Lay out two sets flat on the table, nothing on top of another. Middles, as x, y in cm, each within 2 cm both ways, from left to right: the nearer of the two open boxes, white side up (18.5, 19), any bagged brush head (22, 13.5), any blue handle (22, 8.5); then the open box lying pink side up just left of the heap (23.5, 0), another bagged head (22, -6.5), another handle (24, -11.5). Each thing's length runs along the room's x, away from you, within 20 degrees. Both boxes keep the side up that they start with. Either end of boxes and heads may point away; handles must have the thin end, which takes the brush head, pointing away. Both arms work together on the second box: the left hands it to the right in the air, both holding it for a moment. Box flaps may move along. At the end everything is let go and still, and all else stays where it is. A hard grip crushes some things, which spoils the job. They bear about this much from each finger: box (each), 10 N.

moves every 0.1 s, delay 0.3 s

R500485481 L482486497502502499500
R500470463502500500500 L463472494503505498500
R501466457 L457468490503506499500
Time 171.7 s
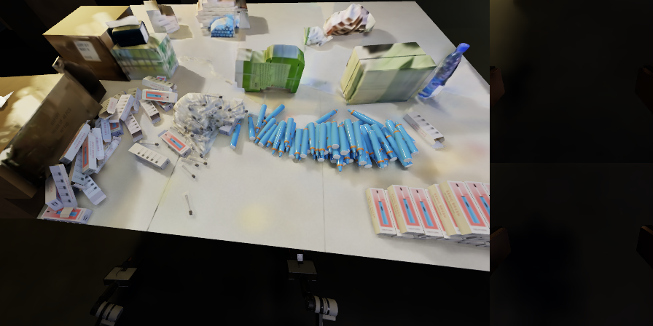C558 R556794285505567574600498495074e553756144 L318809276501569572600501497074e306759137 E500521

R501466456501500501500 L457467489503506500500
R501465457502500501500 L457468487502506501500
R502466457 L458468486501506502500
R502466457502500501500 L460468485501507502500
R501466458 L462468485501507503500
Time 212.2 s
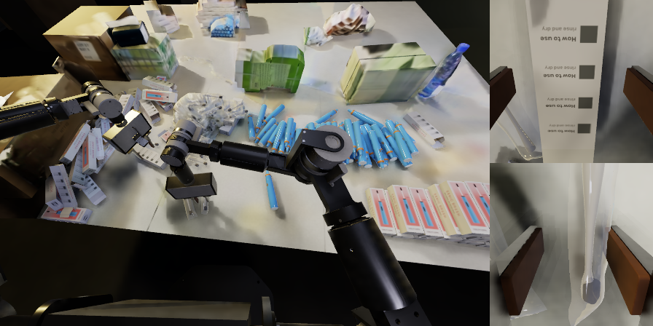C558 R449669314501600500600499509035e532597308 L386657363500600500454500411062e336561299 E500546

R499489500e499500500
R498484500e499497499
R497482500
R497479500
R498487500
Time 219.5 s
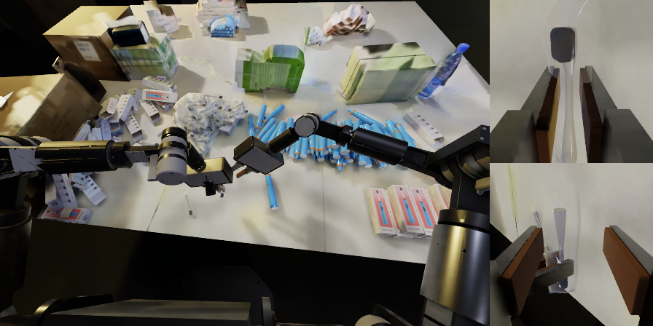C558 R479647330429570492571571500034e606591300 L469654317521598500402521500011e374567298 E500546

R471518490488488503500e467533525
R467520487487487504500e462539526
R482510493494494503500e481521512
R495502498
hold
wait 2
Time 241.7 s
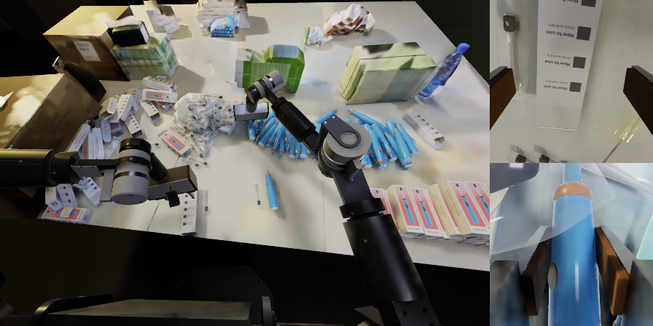C558 R495668415496588547600500508023e549599312 L437649308498600504403499478061e363546283 E500546

R501492493
R501484486
R502481480
R503482476
R504483475
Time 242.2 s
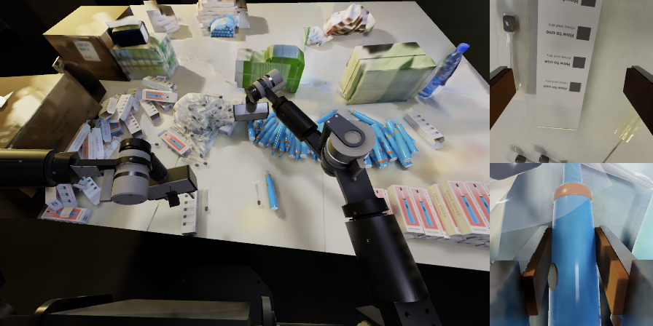C558 R495666413496588547600500507023e551597312 L437649308498600504403499478061e363546283 E500546

R504483474
R503477474
R503470474
R502481485
R501494497e503501500
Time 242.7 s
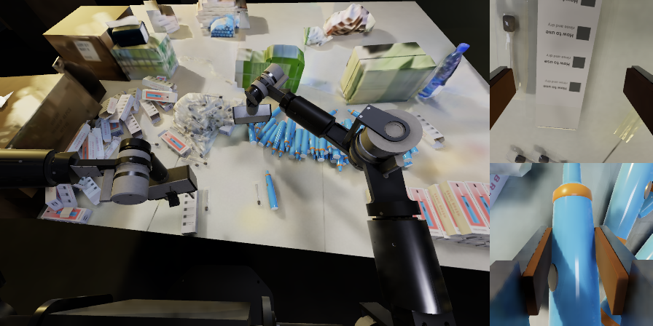C558 R496657399496588547600500507023e563587310 L437649308498600504403499478061e363546283 E500546

Re500505502
hold
hold
hold
hold
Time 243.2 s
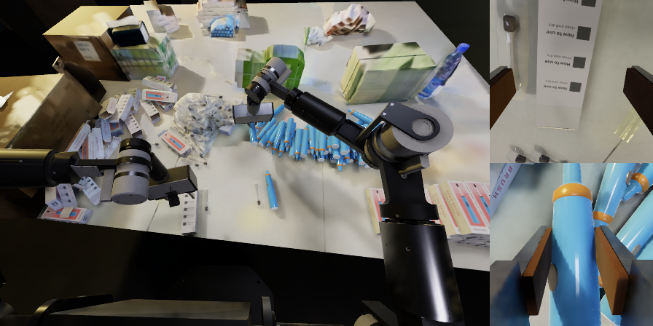C558 R497651394496588547600500507023e567582308 L437649308498600504403499478061e364547283 E500546

hold
L500501508500498500500e502503503
L501503530500492500500e506510509
L498506556502485501500e512519516
L492509576503480501500e515526522
L483512587504477502500e518532524
L474514589505476504500e519535524
L468513581506477504500e518536522
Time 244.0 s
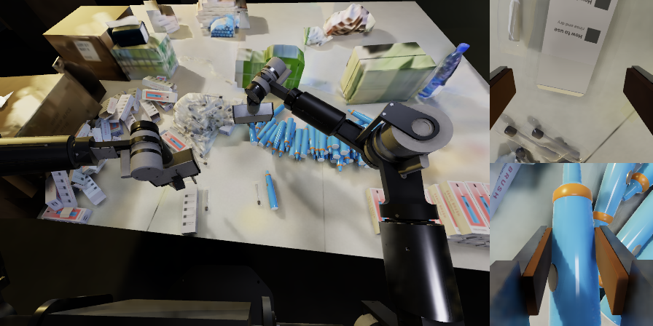C558 R497651394496588547600500507023e567582308 L437650326497600505408499462061e367552287 E500546

L467511568506480504500e515532518
L472508550505485504500e513527513
L483505528504491503500e508516507
L493502510501497501500e502506503
L498500502
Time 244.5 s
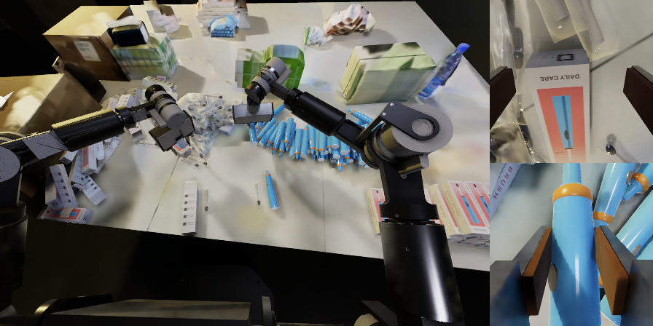C558 R497651394497588547600500507023e567582308 L422656368487598512430500428061e375568298 E500546

hold
hold
hold
R495501495e498500500
R484504482499499500490e494499500
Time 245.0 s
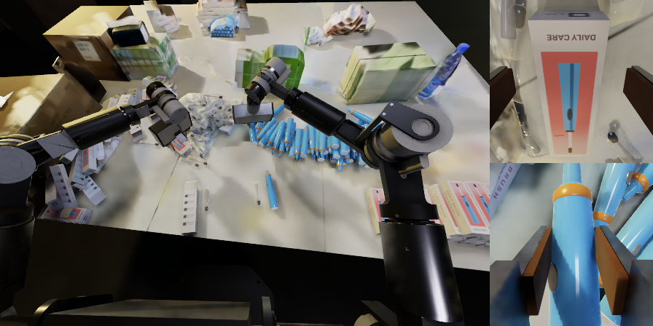C558 R497651394497588547600500507023e566582308 L419657373485598514434500425061e377572300 E500546

R470506465498499500490e490497499
R461508449498499500490e486496498
R456509436498499500490e484495498
R458510428498499499490e481495497
R462510423e480495496
R469509423501498500490e481494496
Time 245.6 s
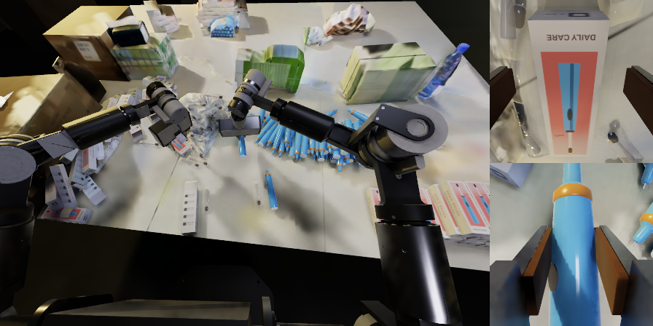C558 R486653380496589545600501507023e563581307 L419657373485598514434500425061e377572300 E500546

R477509427502498500490e483495496
R485508435502498499490e483496496
R491506447502498500490e485496496
R495504461e489497497
R498502477502499500490e493498498
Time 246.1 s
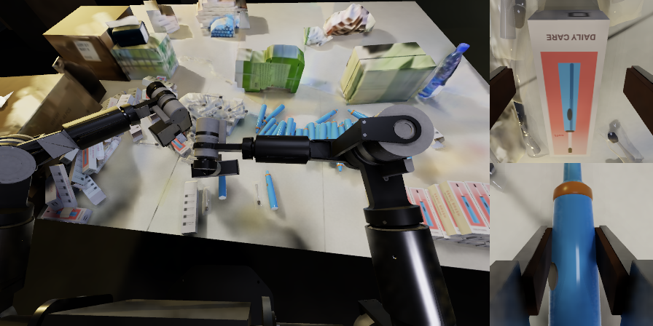C558 R467659336496589545600500508023e553578306 L419657373485598514434500425061e377572300 E500546

R499500492e497499499
hold
hold
hold
hold
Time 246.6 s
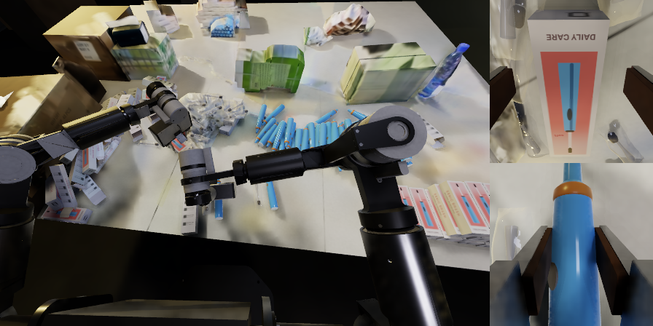C558 R464661322495588547600500510023e548577304 L419657373485598514434500425061e377572300 E500546

R500504500 L499506501
R500508500 L498512501
R500506500 L499508500
R500506500 L498508501
R500508500 L498512502
R500506499 L498508501e493506506
R500506499 L498508501e491507507
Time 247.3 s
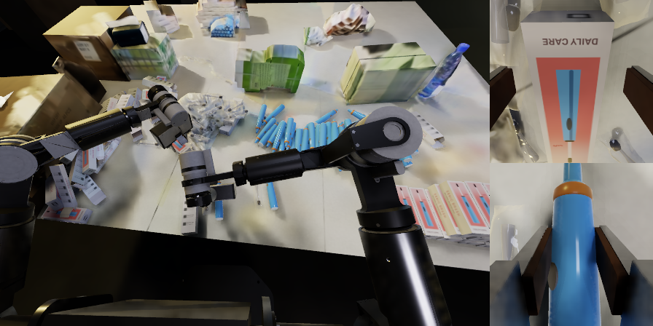C558 R464663322495588547599500510023e548578305 L419660373485598513434500425061e377573301 E500546

R501508500 L499513501
R501506500e500509504 L499509500
R500504500e500509504 L499506501500500500492
R499505500 L499506501501500500492
R500503500499500500516 L499504500500500500490
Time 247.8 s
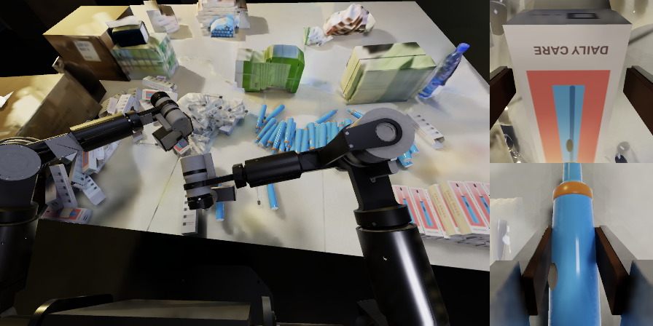C558 R464666322495588547599500510023e547580306 L418665374485598513434500425061e374576303 E500546

R500501500499500500516 L499501500500500500492e496504503
R500500500500500500510 Le497504503
hold
hold
hold
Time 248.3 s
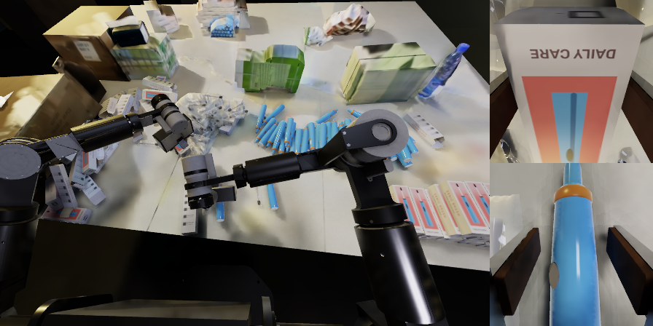C558 R464668322495588547599500510038e547582307 L418667374485598514434501425049e373577304 E500546

R500486500 L500491500
R500472499 L500482500
R514466508500500500523 L503474496
R528465517500500500523 L506469492
R534466520493503500508 L514468480500508500500
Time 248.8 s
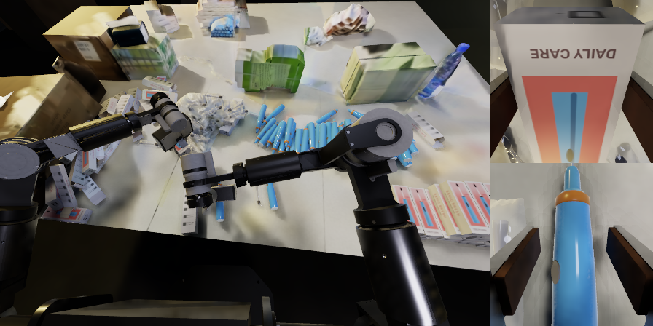C558 R464664322495588547600500510038e549581306 L417665374485598514434500425049e373576303 E500546

R536468521486506501500 L522469469500516500500
R537468522484506501500 L523469466500517500500e490476487
R537468521483506501500 L523470466500517500500e491479488
R534470520483507501500 L521472468500518500500
R532472519484507501500 L519473471501518500500
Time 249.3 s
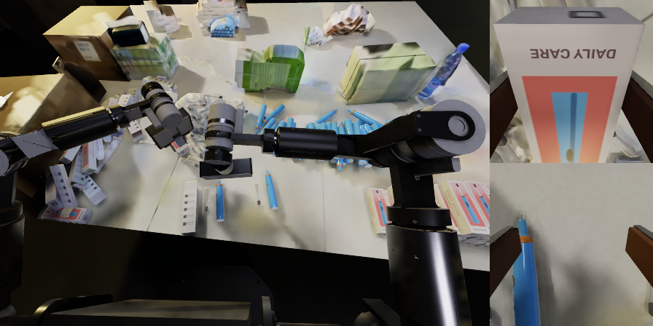C558 R480646331497594534600501505061e565576305 L424649363487598516423500436049e372566297 E500546

R518484510491503501500 L511484484501510500500
R504496503 L503495496
L500500500
hold
hold
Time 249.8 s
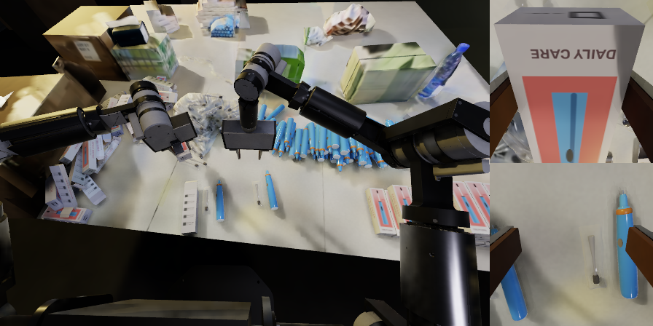C558 R495634339498599511600502495061e574576305 L433638350491598519409500458049e369557292 E500546

L520500479500510500500e504496495
L559503429500534499500e511487484
L576506388500551500500e515481475
L553506402500541501500e513485479
L520503456500517501500e506494491
L503500492500503500500
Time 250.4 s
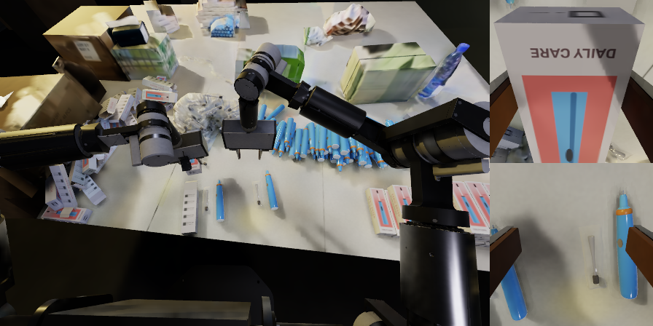C558 R495634339498599511600502496061e574576305 L449639330499598521400501491049e371555288 E500546

hold
hold
hold
hold
R496498502e496500501
